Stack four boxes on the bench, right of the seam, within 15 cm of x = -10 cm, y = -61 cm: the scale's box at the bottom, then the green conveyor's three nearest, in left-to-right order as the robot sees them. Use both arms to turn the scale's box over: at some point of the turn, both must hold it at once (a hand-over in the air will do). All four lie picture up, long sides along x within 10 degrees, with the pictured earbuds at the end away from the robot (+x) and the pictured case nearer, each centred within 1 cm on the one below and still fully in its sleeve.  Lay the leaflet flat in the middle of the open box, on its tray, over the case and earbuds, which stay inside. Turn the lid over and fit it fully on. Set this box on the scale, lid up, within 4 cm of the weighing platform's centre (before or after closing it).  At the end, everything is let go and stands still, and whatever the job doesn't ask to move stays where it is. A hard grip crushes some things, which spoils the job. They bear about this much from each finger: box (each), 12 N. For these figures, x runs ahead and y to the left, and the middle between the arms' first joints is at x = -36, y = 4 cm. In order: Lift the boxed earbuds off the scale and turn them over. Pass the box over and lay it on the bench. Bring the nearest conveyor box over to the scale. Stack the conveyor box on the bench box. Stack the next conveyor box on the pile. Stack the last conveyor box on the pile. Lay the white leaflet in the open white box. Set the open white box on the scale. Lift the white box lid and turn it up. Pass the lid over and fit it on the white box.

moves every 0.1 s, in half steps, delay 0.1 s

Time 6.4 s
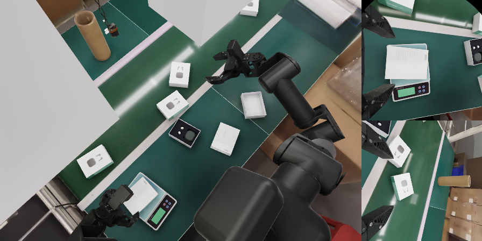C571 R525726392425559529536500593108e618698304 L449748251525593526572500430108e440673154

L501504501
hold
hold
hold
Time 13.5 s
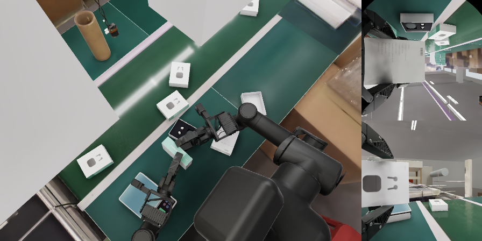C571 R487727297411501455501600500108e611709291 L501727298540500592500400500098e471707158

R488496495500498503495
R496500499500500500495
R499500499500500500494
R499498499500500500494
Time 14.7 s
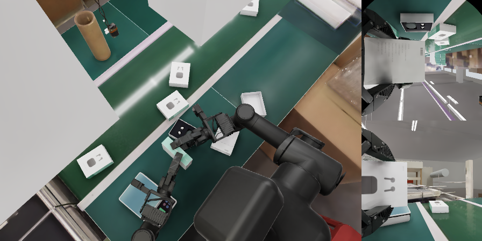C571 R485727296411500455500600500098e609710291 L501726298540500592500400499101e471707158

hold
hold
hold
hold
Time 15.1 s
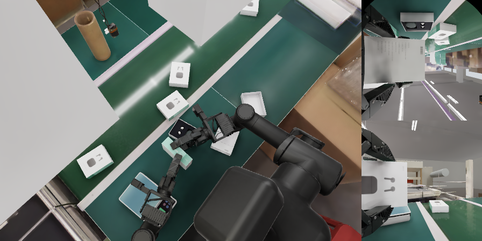C571 R485727296411500455500600500098e610710291 L501726298540499592500400499108e471706157

hold
R519500512501500499500 L493502483
R537500522 L486502468
R565502548510500492500 L467502456494496503500
R583504564515500486500 L454502453490490508500
R595506583523502480500 L430502464480480517500
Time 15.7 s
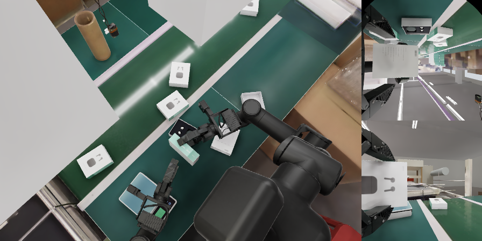C571 R494727301411505454503600503098e615705294 L496727292538502593502400502108e469702152

R599510587526502477500 L417504476468474520500
R601512591527502476500 L401500494461468522500
R601512591527500473500e556416545 L395506506457462523500e511504497
R600518592527502473500e550412543 L393506511456462519500e517530523
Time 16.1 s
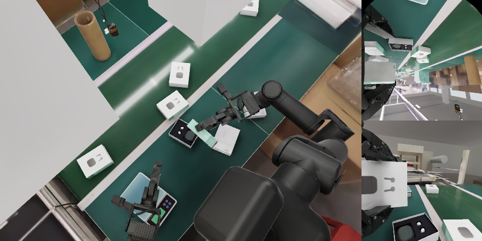C571 R513729318413526458519596520098e626693301 L476730289515531594514405529108e466696146

R601522591528500474500 L394508513455460514500
R602524589527500473500 L388508517455460511500
R598520591527502473500 L393512520454462507500
R597520593527502476500e526434518 L391520520455462502500
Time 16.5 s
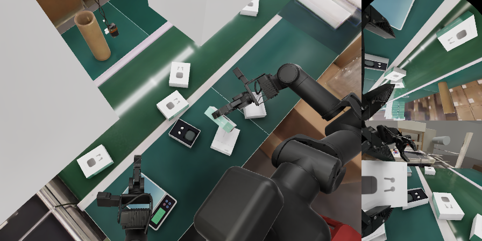C571 R533734336420549465536585538098e633679308 L454735290485564576508425565108e468704157

R598522591527502476500e525432517 L391524523455460500500
R601530588527500473500 L389532521453460493500e474518649
R599532587526500475500 L391532523454460488500
R595530588526502477500 L386538519454458485500
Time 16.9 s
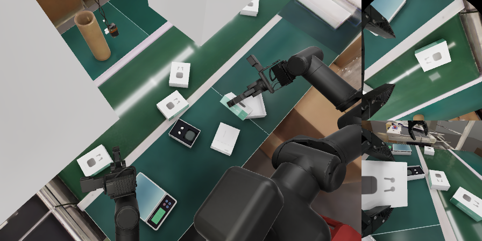C571 R553739354430568476549569552098e637669310 L432743291471586541484453587108e462708183

R595530588526502477500 L389544519454458483500
R595534586526500475500 L377540508455462487500
R595536586526500475500 L386534510461464486500
R594538584524500476500 L420532508471470485500e496432618
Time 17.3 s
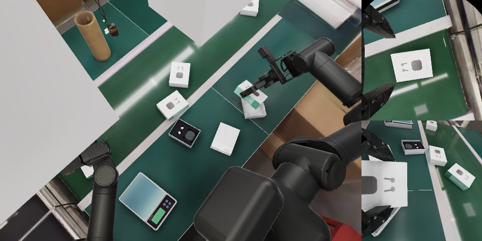C571 R573746372443582491560549563098e638664311 L411754294479598505454486587108e445692208

R595542583524500476500 L441524506480478490500
R595544580524500476500 L463508502490490496500
R596548578523502475500 L489500501
R595550580523502475500
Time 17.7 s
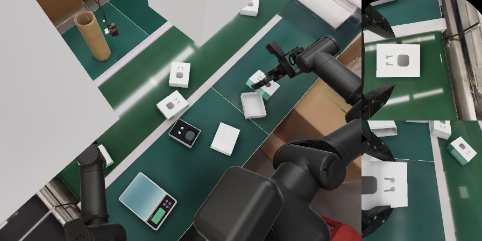C571 R592755390457590507566527570098e638662313 L402758295486599491442500582108e446682225

R592550580523500478500 Le489480501
R577550570520500481500 Le486476501
R567552557516500482500 L490494496
R540542536511500488500
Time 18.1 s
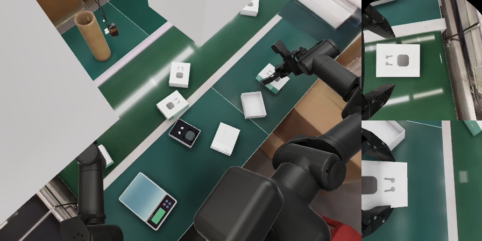C571 R609765404471593521569506572098e635662317 L402758295486599490443500582108e445680225

R522534523507500493500e482522511 L504504498
R506522511 L503504497
R499512507 Le487476502
R497504506500500500514 Le486474504
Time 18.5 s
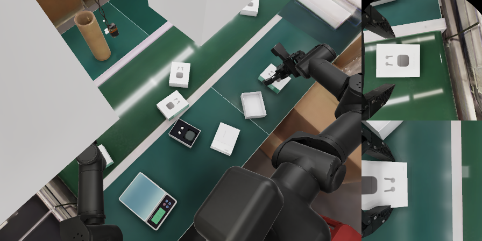C571 R613771408475594524569500572098e632665319 L402758295487599491442500582108e444680225

R499502504500500500511 L493494499
R500498506501498499509
L506504500
L504504498
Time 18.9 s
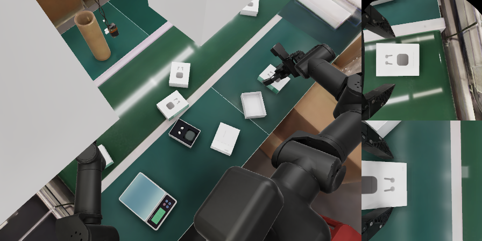C571 R613772408474594524569500572108e631666320 L402757295486599491443500582108e443677225

hold
hold
hold
hold
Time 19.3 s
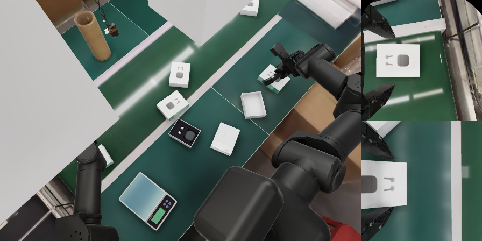C571 R613772408475594524569500572108e631666320 L402758295486599490443500582108e443677225

hold
L498522496
L498542493
L502546489
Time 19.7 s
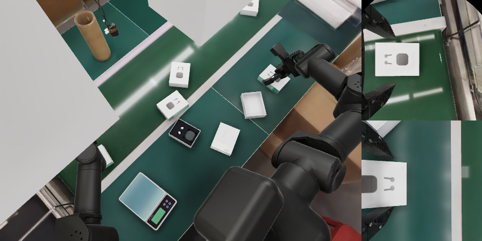C571 R613772409475594524569500572108e631666320 L401760295485599491443499582108e443677225

L504538493
L501528496
L501526496
L500524494e503494511
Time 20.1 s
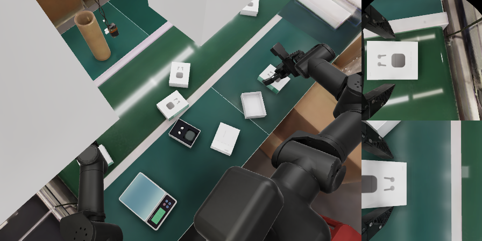C571 R613772409475594524569500572108e631666320 L401766294486599491443499582108e445679227

L501524496e503494511
L494520495
L497522497
L501520496499500499495
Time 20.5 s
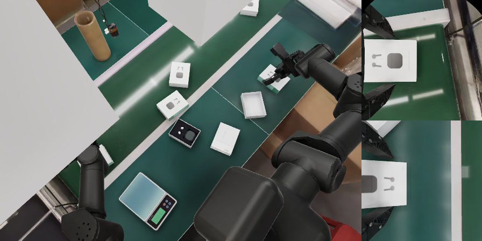C571 R613772409475594524569500572108e631666320 L400770294486599491443499582108e446679228

L503516494499500499495
L503510497500500500495
L503508497500500500494
L503506497499500499494
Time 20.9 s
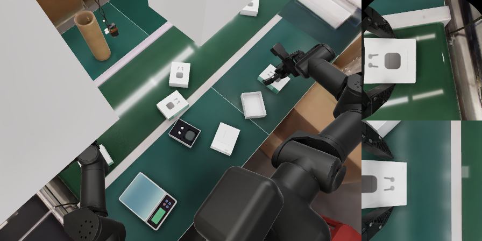C571 R613772409475594524569500572108e631666320 L400772293486599491443499582103e447679229

L501504499497500500494
L503502500500500500494
hold
hold
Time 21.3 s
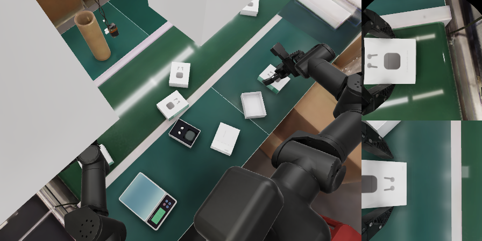C571 R613772409475594524569500572108e631666320 L400773293486599491443500582098e447679230

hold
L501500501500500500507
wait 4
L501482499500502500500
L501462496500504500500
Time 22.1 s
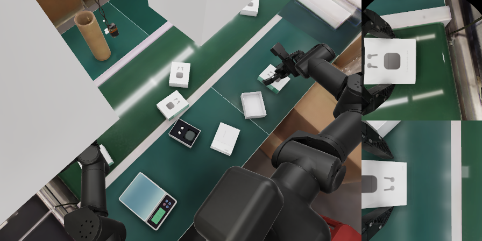C571 R613772409475594524569500572108e631666320 L401772293486599490443500582098e446679228

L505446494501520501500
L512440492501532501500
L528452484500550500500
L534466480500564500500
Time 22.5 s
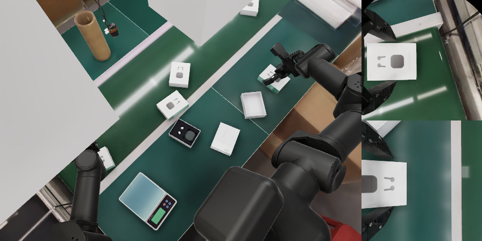C571 R613772409475594524569500572108e631666320 L403763291485599493458500591097e439677218

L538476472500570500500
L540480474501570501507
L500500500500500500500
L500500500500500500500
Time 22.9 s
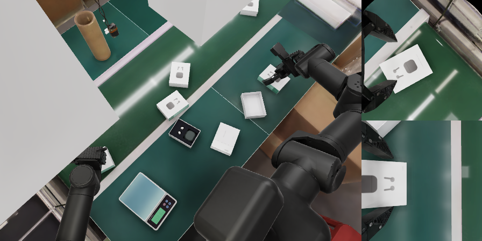C571 R613772409475594524569500572108e631666320 L410759287483599500496500600094e433673205

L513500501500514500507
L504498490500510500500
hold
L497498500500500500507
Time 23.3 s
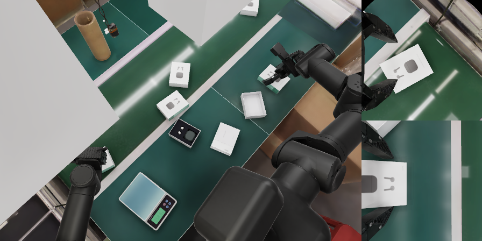C571 R613772409475594524569500572108e631666320 L411759287484599500500500600091e433673205

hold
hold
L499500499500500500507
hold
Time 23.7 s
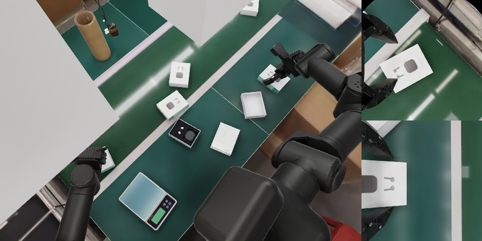C571 R613772409475594524569500572108e631666320 L411759288484599501500499600089e433673205

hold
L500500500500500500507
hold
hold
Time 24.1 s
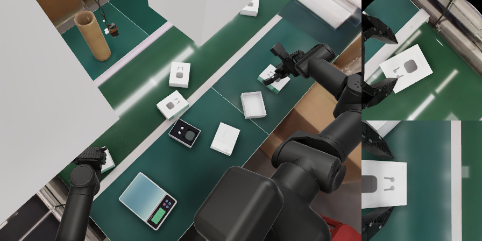C571 R613772409475594524569500572108e631666320 L411759287484599501500499600086e433673205

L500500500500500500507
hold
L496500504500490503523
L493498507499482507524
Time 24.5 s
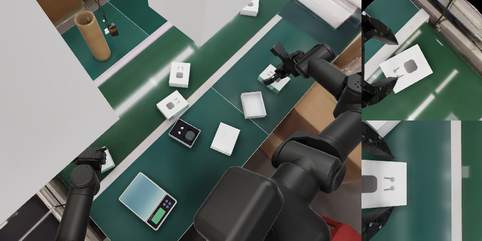C571 R613772409475594524569500572108e631666320 L410758287483599500498499600085e433673206

L492498515498468511520
L491500519497458516508
L493504523495454514500
L491506522494454513500e534500582
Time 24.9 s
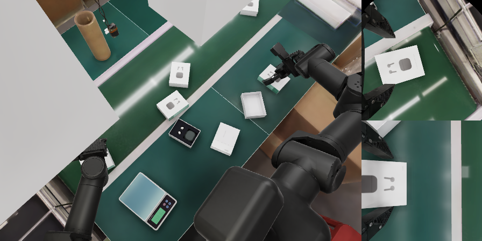C571 R613772409475594524569500572108e631666320 L407757291475597494473499596108e436674213

L491506516495464512500e531492571
L488500513495476512500
L492500506497488506500
hold
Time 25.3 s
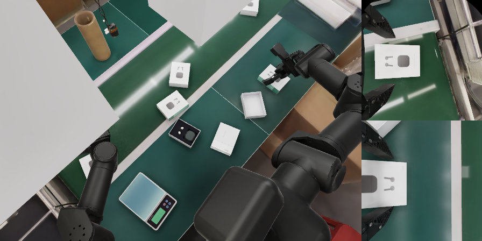C571 R613772409475594524569500572108e631666320 L406758294470594484452500588108e442675225

hold
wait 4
L496518496
L490536493
L492542490
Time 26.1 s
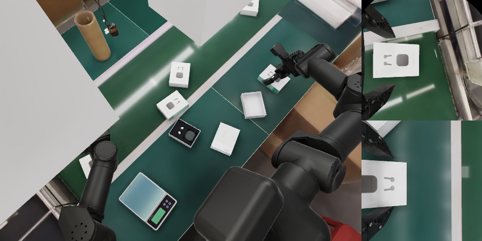C571 R613772409475594524569500572108e631666320 L404760294470594484451499587108e443675226

L497534492
L497526494
L498524496
L498524496e503496508
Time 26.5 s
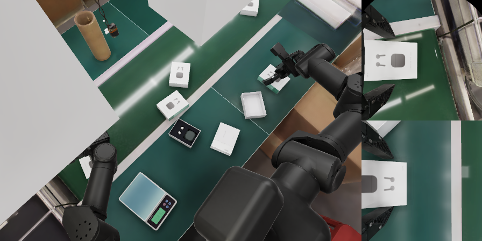C571 R613772409475594524569500572108e631666320 L402766292470594484451499587108e444677227

L498524496e503496508
L491518498
L494520497
L500520497499500499495
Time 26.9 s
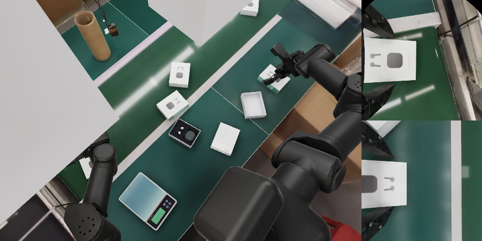C571 R613772409475594524569500572108e631666320 L401770292470594484451499587108e445677228

L501516496499500499495
L503510500500500500495
L504508498501500499494
L504506498501502499494
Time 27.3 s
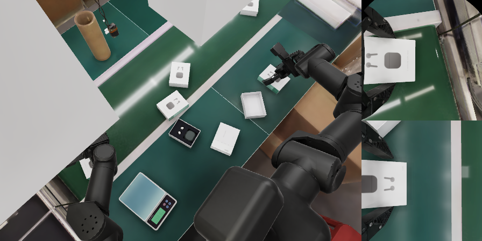C571 R613772409475594524569500572108e631666320 L400772291470594483451500587103e446678229

L504504498500502500494
L504504501500500500494
L504504501
L504502501
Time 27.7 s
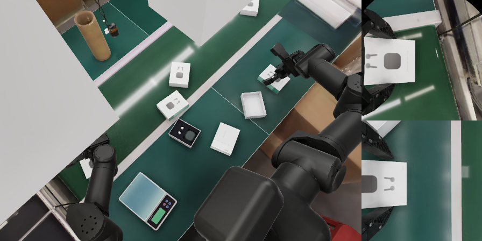C571 R613772409475594524569500572108e631666320 L400772291470594484451499587098e446678229

L504502501
L504502501500500497507
L504502501
L503502500
hold
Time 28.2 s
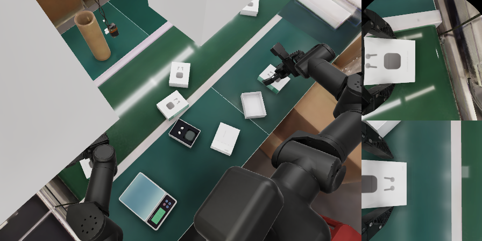C571 R613772409475594524569500572108e631666320 L400772291470594484451500587098e446678229

hold
L501480499500504500500
L500460497
L501440496500518503500
L505434494502530504500
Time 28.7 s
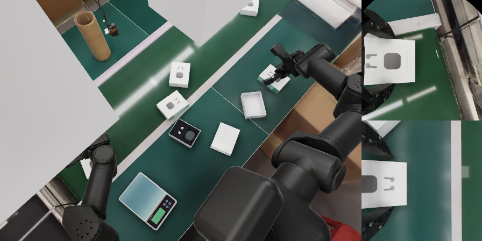C571 R613772409475594524569500572108e631666320 L402768290471594484455501589098e443676225

L521448486501548501500
L530460481501560501500
L534470477500566503500
L537474477500568503500
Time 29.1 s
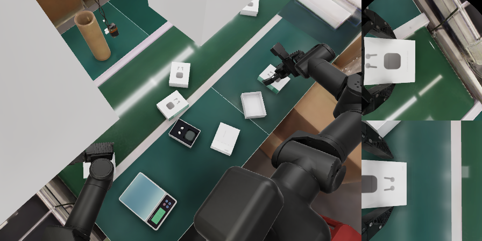C571 R613772409475594524569500572108e631666320 L408760287467594497489500599098e433670210

L537476477501570501500
L536476475501568501500
L534478474500568503500
L536480475500568503500
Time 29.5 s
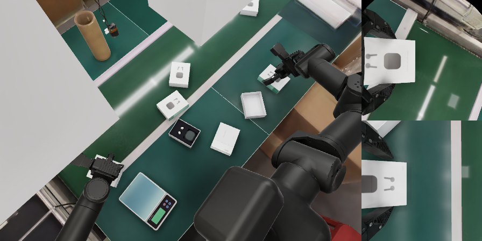C571 R613772409475594524569500572108e631666320 L418757283470594514539499592098e428663196

L534482474500566503500
L533482476500566503500
R504484496 L533484476500568503500e498482460
R508468491 L531484477501568501500e500486465
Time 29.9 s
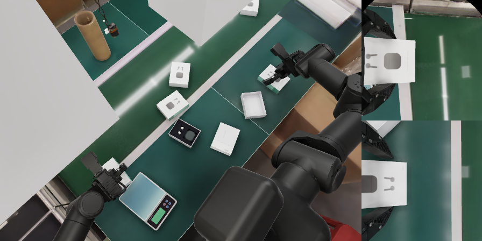C571 R613771408475594524569500572108e632665319 L427755277480594527579499561098e426656187

R512442484 L534488480501566501500
R514428475 L536488478502566504500
R498428460501496501500 L536488478503566503500
R476432449501492501500 L536492475501566501500
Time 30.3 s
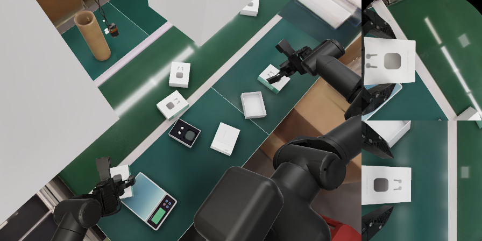C571 R615760404475594524568499573108e637661314 L436754273496594534599499515098e426653182

R444448431501486501500 L536494475500566503500
R422460422503484503500 L539494478500568503500
R408472411502482504500 L539496478500568503500e502498483
R403476410502482504500 L537498477501566501500e503502481
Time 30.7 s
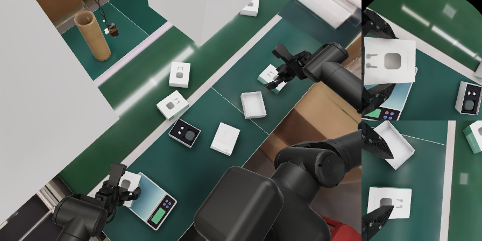C571 R603751390472593523561499579108e644660303 L445754267513594532594499465098e426650180

R400478408502480504500 L544502475503566500500
R400480408502480504500 L544504472501568501500
R400482408502482504500e503528473 L540504474500568503500
R399482409502482504500e498534482 L538506475501566501500
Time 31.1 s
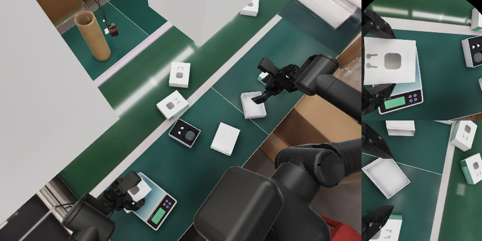C571 R584747372468593520551499586108e647662296 L454754262527594523566500425098e426649178

R395484408502480504500 L532514480500556500500
R395486408502480504500 L523520483499546501500
R396488406500480506500 L512524492500530503500e499516513
R396488406500480506500 L504524496501516501500e500520506
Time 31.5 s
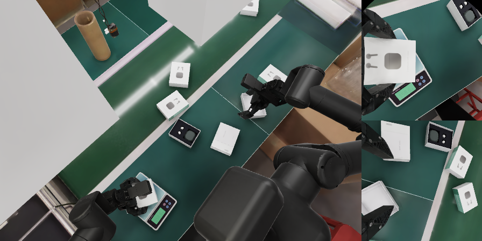C571 R564745353464592516539499592108e645668295 L461758258533594511533499405098e426649182

R395488408502480504500 L501520499501506499500
R392488408502478504500 L497512500
R390488409500478506500e455522565 L494506503501500501514
R390490409500478506500e453496582 L496504504501500501510
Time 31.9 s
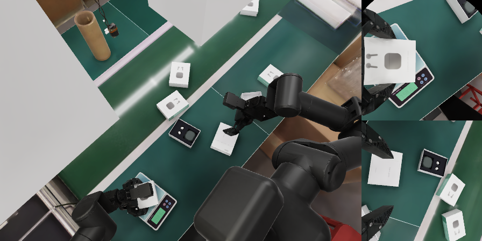C571 R544743334460591511527500596108e638677302 L462761257534594509528499404098e426651182

R400496410502480504500 L496502504501500501509
R400500408500478503500 L496500504
R400500405500478503500e410498594 L494498503
R400500410500478503500e391544564 L494498503
